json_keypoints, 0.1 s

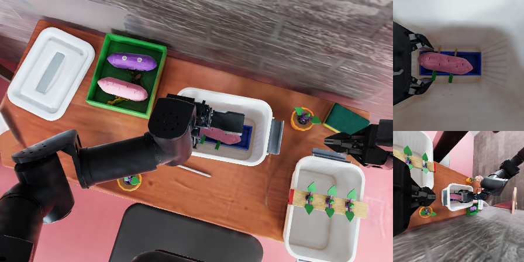R 396 -224 225, -2 74 -67, 100 4 1, 0. L 381 75 27, 1 -14 -99, -100 -8 0, 73. Camera 203 27 1049, 17 5 -99, 27 -96 0
{"right": {"points": [398.3, -312.7, 305.0, 385.9, -224.0, 224.5, 405.9, -223.2, 224.8]}, "left": {"points": [379.7, 90.8, 145.8, 334.5, 70.9, 27.0, 426.8, 78.2, 26.8]}}

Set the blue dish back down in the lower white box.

{"right": {"points": [398.2, -312.8, 305.2, 385.8, -224.1, 224.7, 405.8, -223.2, 225.0]}, "left": {"points": [381.1, 92.7, 163.0, 336.6, 73.4, 44.0, 428.4, 80.5, 44.2]}}
